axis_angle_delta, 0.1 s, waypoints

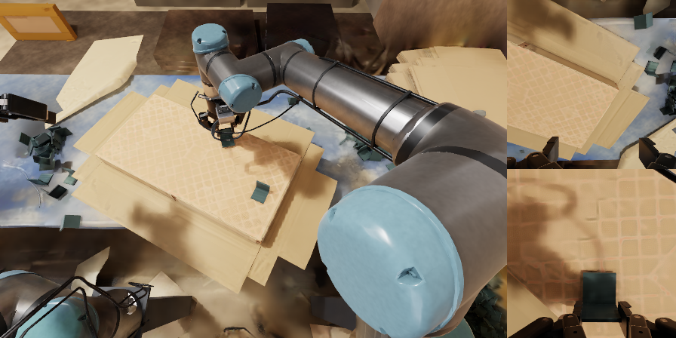R 530 86 161, 0 0 -100, -26 97 0, 42. L 368 431 409, 45 0 -89, 3 100 1, 88. Camera 69 -3 758, 47 0 -88, 0 -100 1

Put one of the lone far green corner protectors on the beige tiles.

right position: 0.0 0.0 2.0; rotation: -0.02 -0.38 0.93 0.7; gripper: 6.4
